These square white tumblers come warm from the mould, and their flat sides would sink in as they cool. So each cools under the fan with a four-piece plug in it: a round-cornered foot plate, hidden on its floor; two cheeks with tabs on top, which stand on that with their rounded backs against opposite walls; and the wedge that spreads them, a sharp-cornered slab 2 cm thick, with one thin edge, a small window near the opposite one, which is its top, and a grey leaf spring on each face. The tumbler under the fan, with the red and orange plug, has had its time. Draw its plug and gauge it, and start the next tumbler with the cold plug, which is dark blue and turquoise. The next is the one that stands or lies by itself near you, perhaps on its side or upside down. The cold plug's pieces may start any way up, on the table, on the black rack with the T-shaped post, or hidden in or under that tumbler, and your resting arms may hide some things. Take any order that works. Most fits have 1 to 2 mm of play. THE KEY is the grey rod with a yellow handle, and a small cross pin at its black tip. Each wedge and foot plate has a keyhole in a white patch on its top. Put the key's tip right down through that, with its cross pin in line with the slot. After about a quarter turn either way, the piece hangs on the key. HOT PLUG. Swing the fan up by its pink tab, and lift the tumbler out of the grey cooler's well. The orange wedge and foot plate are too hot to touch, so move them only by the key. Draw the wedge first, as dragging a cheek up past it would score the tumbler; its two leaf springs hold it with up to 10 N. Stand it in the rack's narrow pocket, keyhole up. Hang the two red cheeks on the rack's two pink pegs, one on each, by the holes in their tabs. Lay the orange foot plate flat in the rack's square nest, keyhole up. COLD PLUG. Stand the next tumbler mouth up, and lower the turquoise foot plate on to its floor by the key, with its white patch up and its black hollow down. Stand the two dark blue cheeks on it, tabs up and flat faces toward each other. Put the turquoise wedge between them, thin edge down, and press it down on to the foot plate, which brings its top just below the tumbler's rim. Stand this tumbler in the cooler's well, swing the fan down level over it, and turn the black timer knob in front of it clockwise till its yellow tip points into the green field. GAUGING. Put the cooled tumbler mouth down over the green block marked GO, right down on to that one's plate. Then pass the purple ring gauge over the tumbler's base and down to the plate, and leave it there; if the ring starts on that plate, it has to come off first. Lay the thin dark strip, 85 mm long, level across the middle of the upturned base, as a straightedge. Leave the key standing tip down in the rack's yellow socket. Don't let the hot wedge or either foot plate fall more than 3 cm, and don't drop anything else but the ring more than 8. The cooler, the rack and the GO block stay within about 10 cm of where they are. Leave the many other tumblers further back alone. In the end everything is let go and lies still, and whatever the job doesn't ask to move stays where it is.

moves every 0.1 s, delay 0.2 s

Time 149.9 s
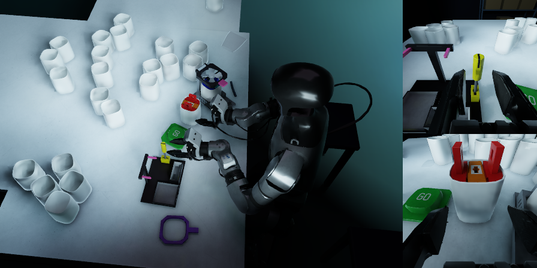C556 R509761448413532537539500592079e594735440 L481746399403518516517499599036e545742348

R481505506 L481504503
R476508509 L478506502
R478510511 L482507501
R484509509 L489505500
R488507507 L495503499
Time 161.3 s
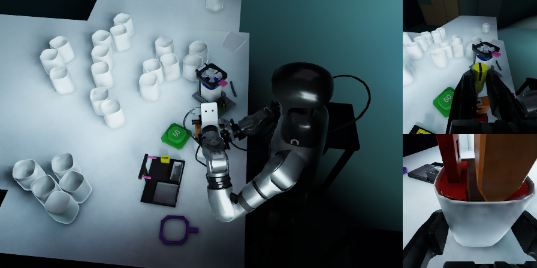C556 R512764414408531475474500597072e596734441 L513714418488522597599501513016e526725337

L497478500
L497478500
L497478500e490489512
L481483496501491499490e493492509
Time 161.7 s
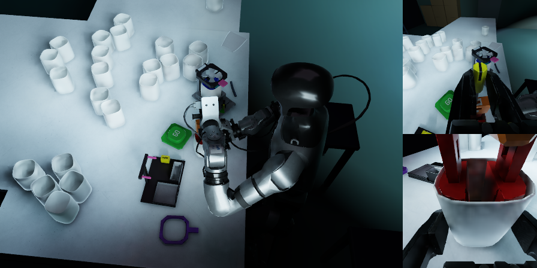C556 R512764414408531475474500597072e596734442 L513707418488522597599501512016e523722339

L464488492501482499490
L452497485500474499490
L451502481501470499490
L456508477501469500490
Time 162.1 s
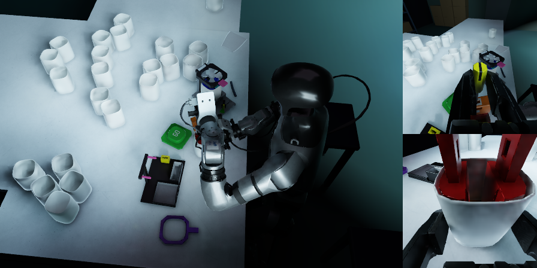C556 R512764414408531475474500597072e596734442 L504703415472522593596501528016e521720342

L461511475501468500490
L468511473501469501490
L472512472502469501490
L478514470501469501490
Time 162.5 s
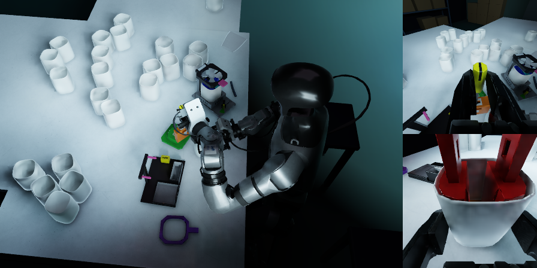C556 R512764414408531475474500597072e596734442 L492707408444523579582500558016e524724341

L481514468501468502490
L488520466500469502490
L493524464500469502490
L500522470500475502490
